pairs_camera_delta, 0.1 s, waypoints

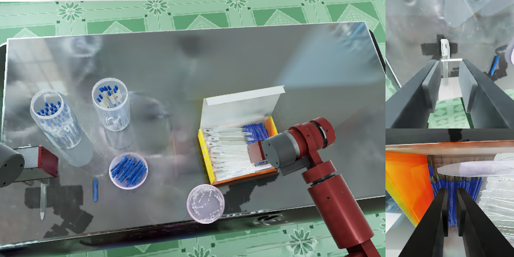R 196 63 919, -16 20 97, -96 19 -19, 8. L -357 113 801, 3 35 93, 99 -12 1, 22. Camera 883, 11 -37 -92

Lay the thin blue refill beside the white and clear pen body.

R: position x=-2 y=+2 z=+2 rotation rx=+0.0 ry=+0.2 rz=+0.0 grip=+1 | L: position x=+0 y=+0 z=+0 rotation rx=-0.1 ry=+0.1 rz=-0.2 grip=-1
